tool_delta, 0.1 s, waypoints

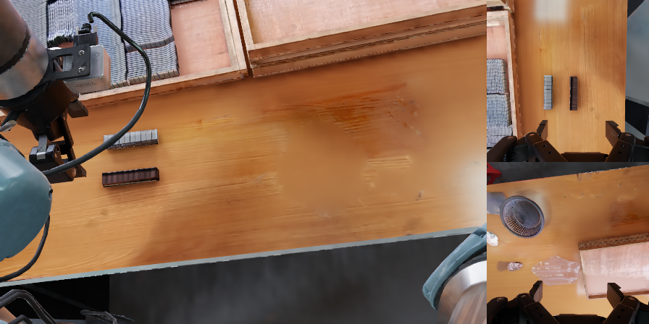R 379 301 353, 1 88 48, -100 0 2, 87. L -264 581 287, -1 100 0, 10 0 -99, 81. Camera 713, -8 91 40, 100 9 0

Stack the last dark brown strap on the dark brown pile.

R500500500500500500501 L499501497500500500506
